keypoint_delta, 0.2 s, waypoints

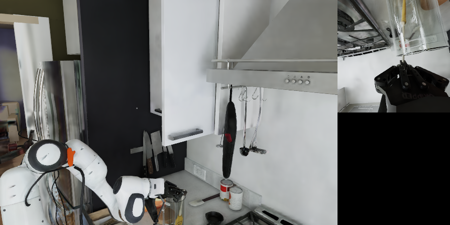R 71 607 1036, 80 37 47, -43 -19 88, 8. Camera 835, 0 21 98, 100 0 0

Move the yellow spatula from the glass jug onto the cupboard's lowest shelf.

R477468511499493506505499492
